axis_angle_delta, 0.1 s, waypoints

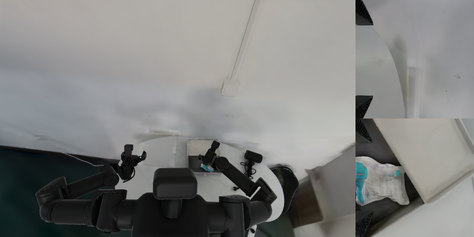R 425 -243 59, 28 -14 -95, -48 -88 -1, 107. L 440 272 170, 82 1 -58, 1 -100 1, 108. Camera -122 -13 1253, 62 1 -78, 5 -100 2

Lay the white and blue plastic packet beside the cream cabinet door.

right position: 0.5 -0.5 -3.0; rotation: -0.46 0.82 -0.34 0.9; gripper: 10.8
left position: 0.0 0.0 0.0; rotation: 0.19 0.84 0.50 0.8; gripper: 10.8
